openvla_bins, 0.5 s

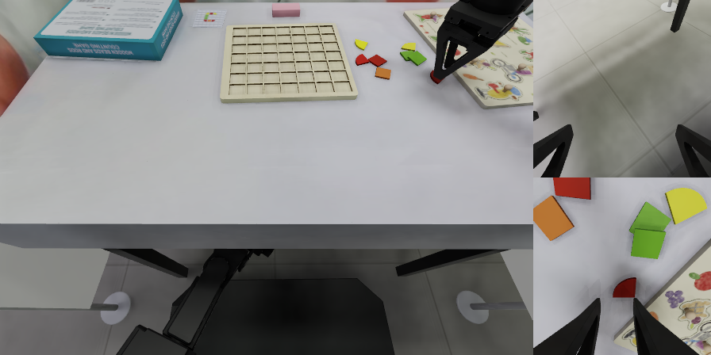R 291 -179 382, 1 50 87, 75 -58 33, 32. L -15 124 678, 37 -28 88, 83 54 -18, 99. Base. Camera 274, -1 -49 -87

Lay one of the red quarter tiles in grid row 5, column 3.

129 127 131 128 127 127 82 128 128 128 128 128 128 252 128 128 128
